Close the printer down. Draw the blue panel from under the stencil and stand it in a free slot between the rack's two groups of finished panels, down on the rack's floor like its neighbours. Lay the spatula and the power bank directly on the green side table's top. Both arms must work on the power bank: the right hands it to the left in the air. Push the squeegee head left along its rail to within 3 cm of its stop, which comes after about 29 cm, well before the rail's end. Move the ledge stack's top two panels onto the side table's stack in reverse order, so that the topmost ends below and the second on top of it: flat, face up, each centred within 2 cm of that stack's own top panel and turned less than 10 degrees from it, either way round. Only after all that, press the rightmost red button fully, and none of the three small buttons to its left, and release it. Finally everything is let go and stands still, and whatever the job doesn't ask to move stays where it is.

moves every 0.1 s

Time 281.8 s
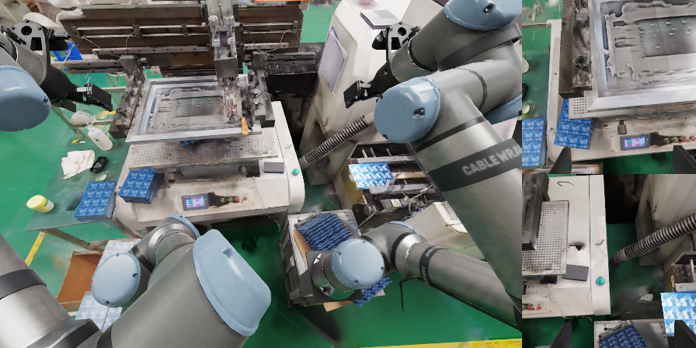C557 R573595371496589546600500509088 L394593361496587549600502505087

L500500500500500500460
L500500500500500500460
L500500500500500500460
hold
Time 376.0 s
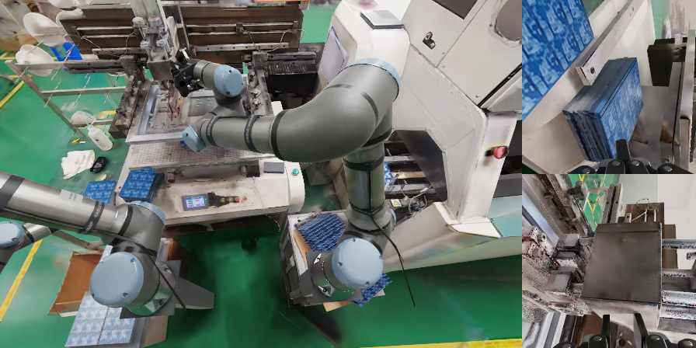C557 R427605436432526569482403518024 L325711351547544577523410538000

R477501494
R477501494
R477501495
R477501495
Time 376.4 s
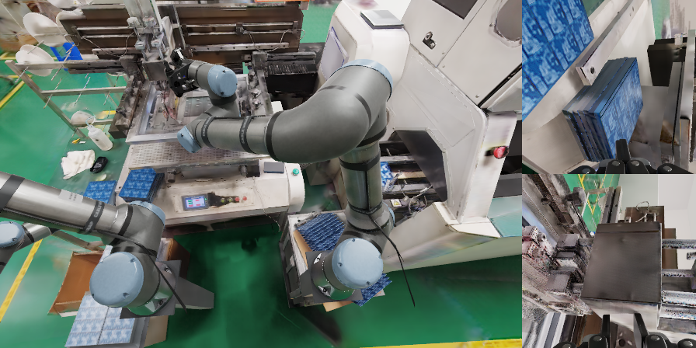C557 R423605436432526569482403518024 L325711351547544577523410538000

R477501495
R477501494
R477501494
R477501494
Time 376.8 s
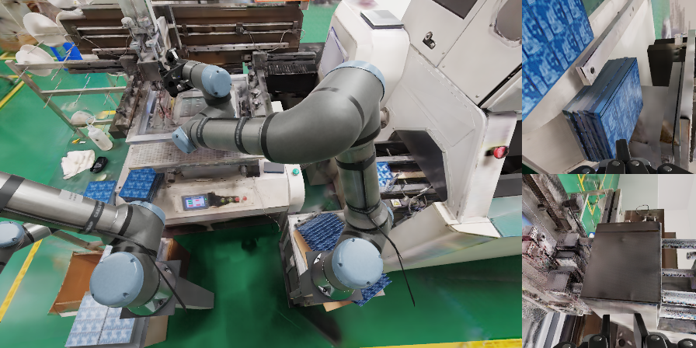C557 R419605436432526569482403518024 L325711351547544577523410538000

R479501494
R480501494
R479501494
R477501494
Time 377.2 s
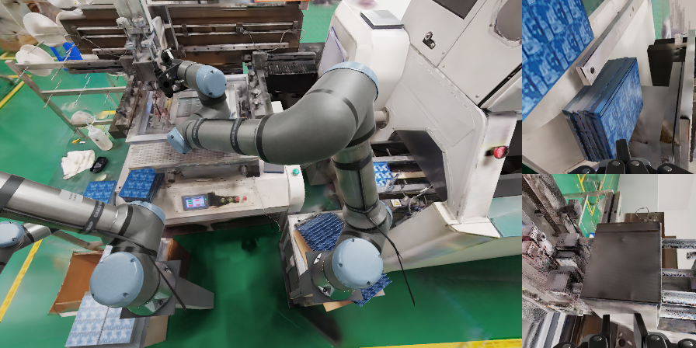C557 R415605435432526569482403518024 L325711351547544577523410538000

R478501494
R480501494
R485501495
R488501495
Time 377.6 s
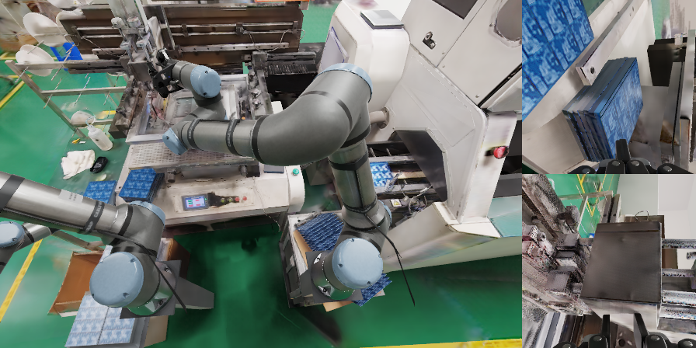C557 R412605435432526569482403518024 L325711351547544577523410538000

R501493494
R513485493
R522475481
R530466471
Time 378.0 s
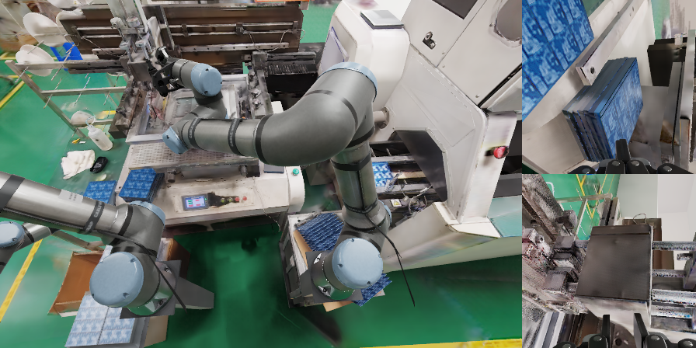C557 R413602433431526568482403518024 L325711351547544577523410538000

R526472475
R518480480
R510488487
R505494493
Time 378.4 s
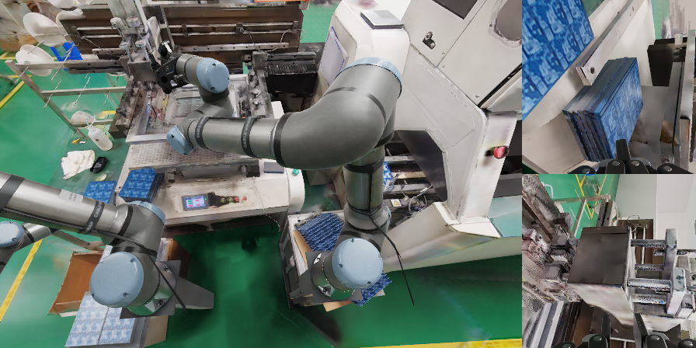C557 R419596427431526568482403518024 L325711351547544577523410538000

R502498497
hold
R498502502
R497502502
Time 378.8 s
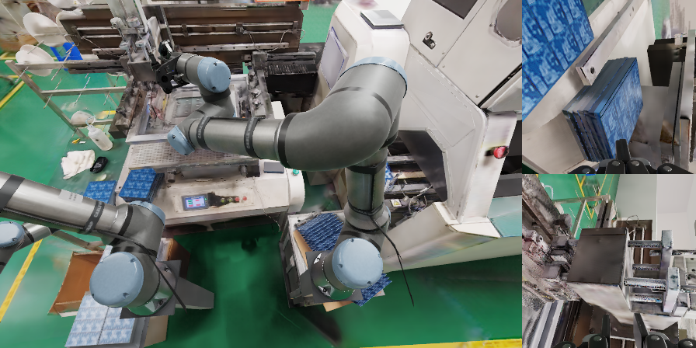C557 R420596426431526568482403518024 L325711351547544577523410538000

R497502503
R498502502
R498501502
hold
hold
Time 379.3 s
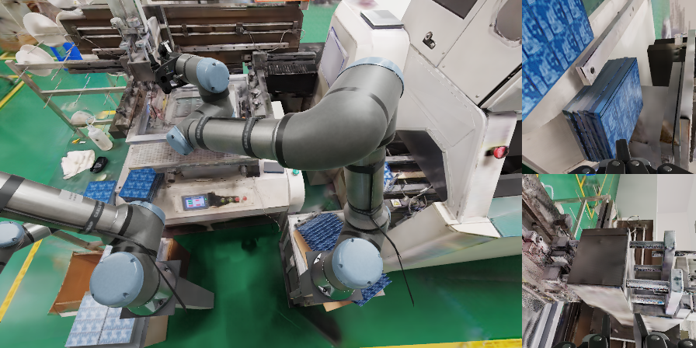C557 R419596427431526568482403518024 L325711351547544577523410538000

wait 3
R498505490499499499500
R489520466496498499500
R479542430493496498500
R472564391490494497500
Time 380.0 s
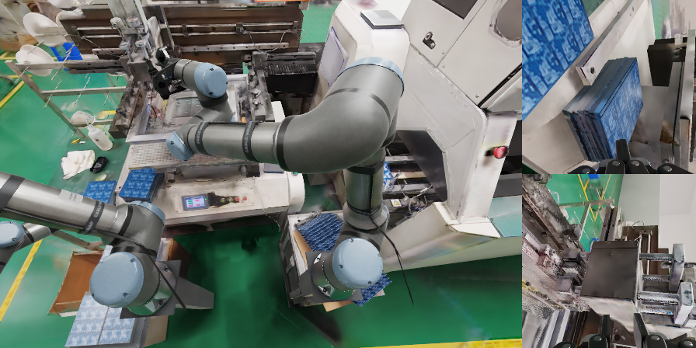C557 R416601420430528566481404520024 L325711351547544577523410538000

R477556404491495497500
R481566383490494496500
R489549412493496497500
R496558396492495496500
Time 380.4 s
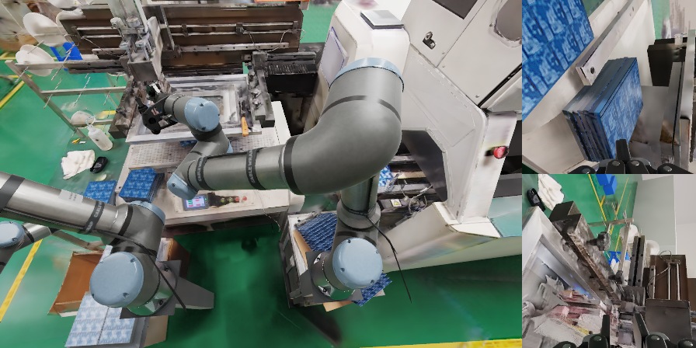C557 R411615395428535560477407527024 L325711351547544577523410538000

R504562388492494496500
R506550410494495496500
R511548413494496496500
R512537433496497497500
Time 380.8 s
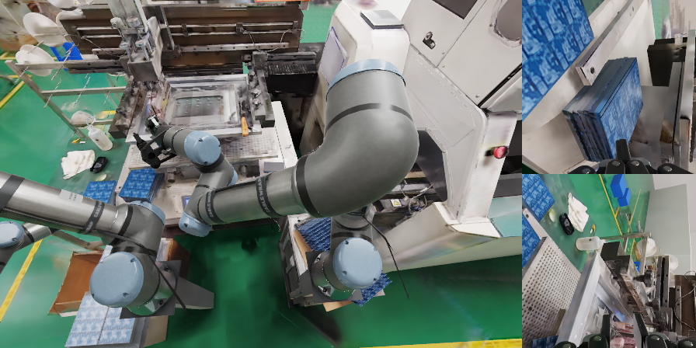C557 R412628372427541555473409531024 L325711351547544577523410538000

R510526453497498498500
R507516470
R504508484
R502504492
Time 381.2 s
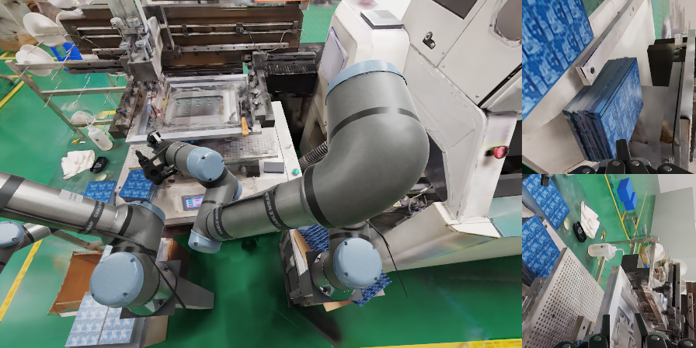C557 R414633363427543553471410533024 L325711351547544577523410538000

R501502496
R501501498
hold
hold
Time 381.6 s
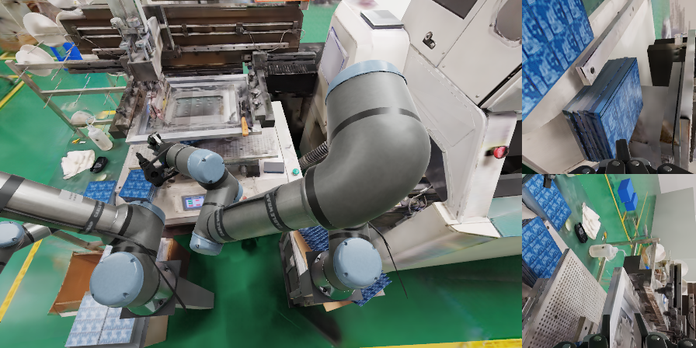C557 R414634362427543553471410533024 L325711351547544577523410538000

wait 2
R499506506500502499500
R496525521499507498500
R495553541499515496500
R497585563498523494500
R503612579499530493500
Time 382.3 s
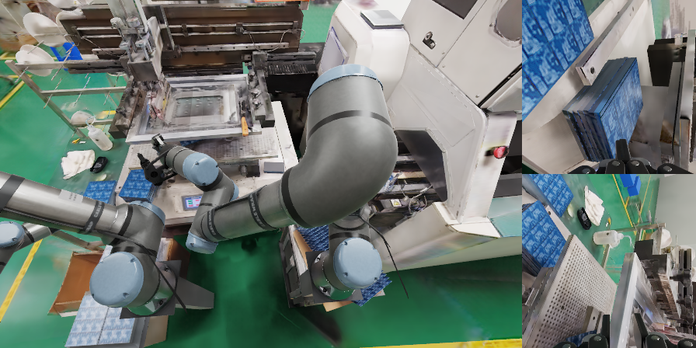C557 R413644370434546560472411537024 L325711351547544577523410538000

R505594565499525494500
R514605569500527494500
R522608566501527495500
R520585551501521496500
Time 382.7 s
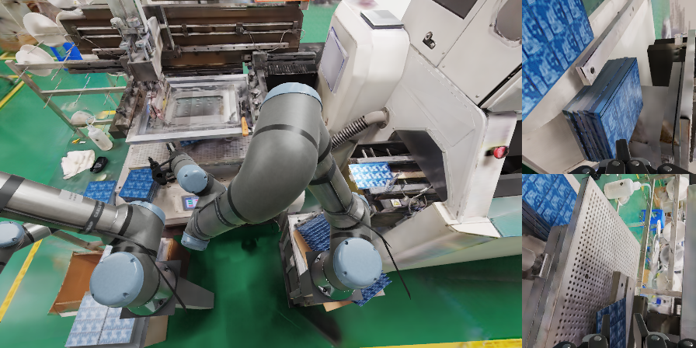C557 R415669387452549573476413543024 L325711351547544577523410538000

R523582547502520496500
R521565536502516497500
R516546525502511498500
R511530516501507499500
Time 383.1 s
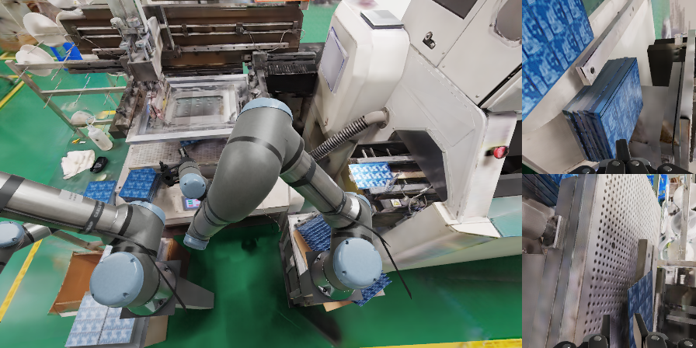C557 R420686396464549580480413544024 L325711351547544577523410538000

R506517509501504499500
R503509505
R501504502
R501502501
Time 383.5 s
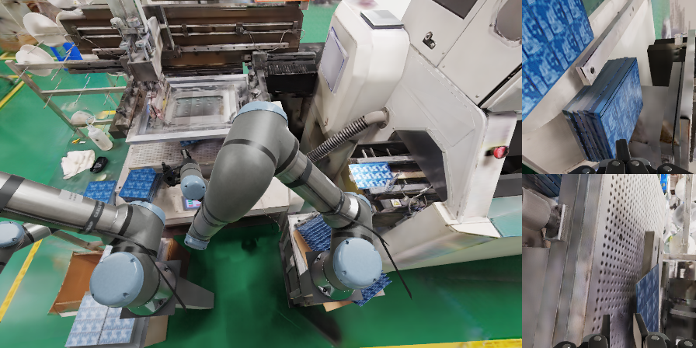C557 R421689397466548581481412544024 L325711351547544577523410538000

R500501501
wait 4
R498500505
R496501511
R494502516
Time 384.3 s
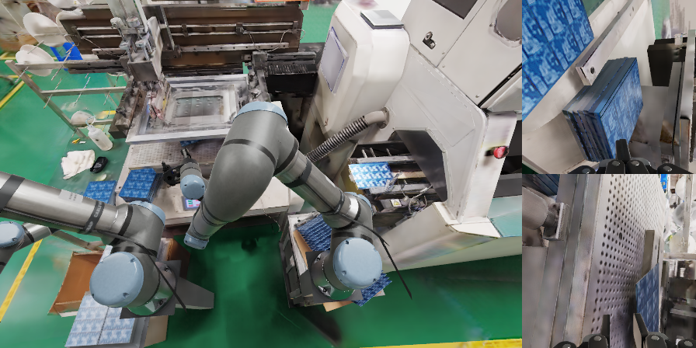C557 R421689399466548581481412544024 L325711351547544577523410538000

R492502519499499500500
R492502521
R492502520
R492502520
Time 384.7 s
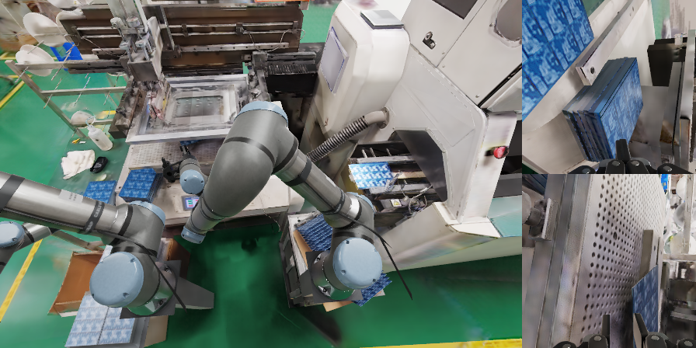C557 R419689404466549580481413545024 L325711351547544577523410538000

R494502515
R494503514
R495503512
R495504512
